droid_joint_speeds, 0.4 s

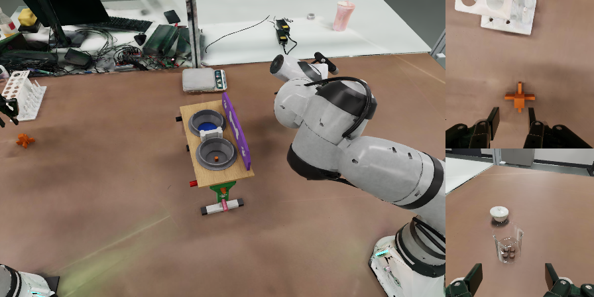R joints 70 71 -66 -106 8 137 91, 651 -539 87, 20 -81 -55, -96 -27 6, 80. L joints 10 21 6 -115 -1 136 4, 585 699 110, 0 0 -100, 21 -98 0, 40. Camera -202 3 857, 62 -6 -79, -10 -99 0

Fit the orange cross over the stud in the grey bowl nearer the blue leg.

[-0.05, 0.05, 0.01, -0.01, 0.02, 0.09, -0.02, 0.09, 0.00, 0.00, 0.00, 0.00, 0.00, 0.00, 0.00, 0.55]
